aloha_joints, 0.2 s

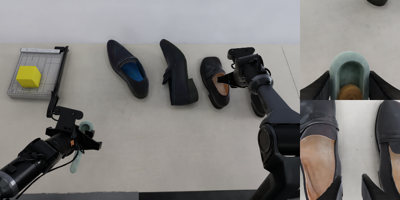R joints 0 110 -81 -16 46 9, 441 -364 131, 34 -22 -91, -7 -98 21, 23. L joints -29 67 -31 14 22 -23, 257 173 145, 55 -21 -81, -32 -95 3, 42. Camera -11 3 859, 47 -5 -88, -4 -100 4
[-0.499, 1.173, -0.539, 0.250, 0.385, -0.400, 0.42, 0.008, 1.919, -1.415, -0.285, 0.805, 0.160, 0.23]

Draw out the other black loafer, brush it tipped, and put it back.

[-0.499, 1.173, -0.539, 0.250, 0.385, -0.400, 0.00, 0.050, 1.913, -1.429, -0.266, 0.805, 0.141, 0.24]
